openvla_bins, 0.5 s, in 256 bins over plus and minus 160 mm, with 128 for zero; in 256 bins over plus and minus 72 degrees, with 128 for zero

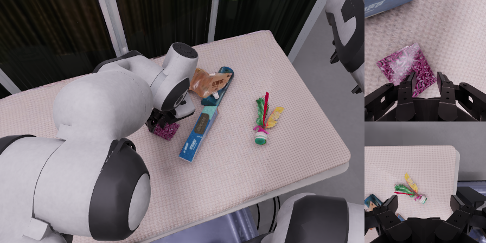R 393 -112 681, 0 43 90, 34 85 -41, 85. L -84 15 952, -28 59 76, -77 34 -55, 36. Camera 893, 0 -44 -90

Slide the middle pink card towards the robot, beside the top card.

128 128 128 128 128 128 254 96 178 105 128 128 128 107
